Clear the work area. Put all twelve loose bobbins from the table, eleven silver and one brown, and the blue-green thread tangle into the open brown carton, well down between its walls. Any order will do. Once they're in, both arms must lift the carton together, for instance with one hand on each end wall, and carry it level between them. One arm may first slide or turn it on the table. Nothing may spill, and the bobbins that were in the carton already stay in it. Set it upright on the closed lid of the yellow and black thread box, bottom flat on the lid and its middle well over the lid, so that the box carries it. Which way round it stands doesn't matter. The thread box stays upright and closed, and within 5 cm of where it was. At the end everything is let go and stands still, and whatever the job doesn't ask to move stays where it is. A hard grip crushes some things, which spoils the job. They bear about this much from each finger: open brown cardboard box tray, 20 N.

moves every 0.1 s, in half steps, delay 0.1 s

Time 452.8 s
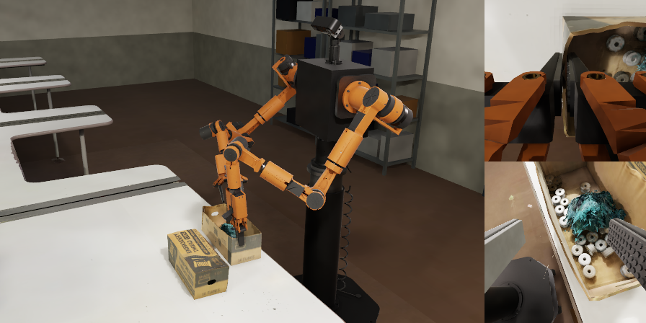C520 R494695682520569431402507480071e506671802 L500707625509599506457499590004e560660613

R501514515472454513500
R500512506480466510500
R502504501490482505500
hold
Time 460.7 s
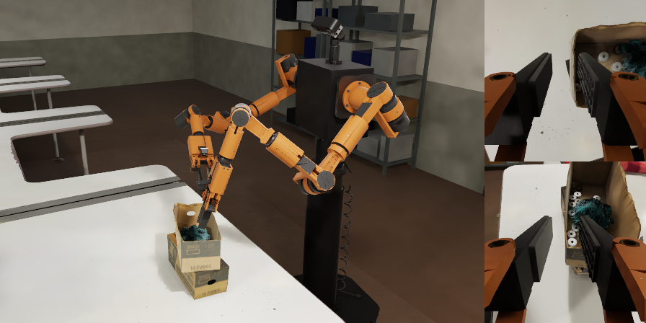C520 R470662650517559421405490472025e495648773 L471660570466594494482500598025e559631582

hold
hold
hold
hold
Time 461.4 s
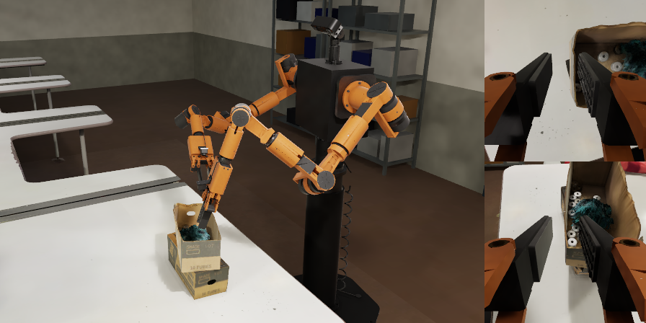C520 R470662650517559421405490472025e495648773 L471660570466594494482500598025e559631582

done
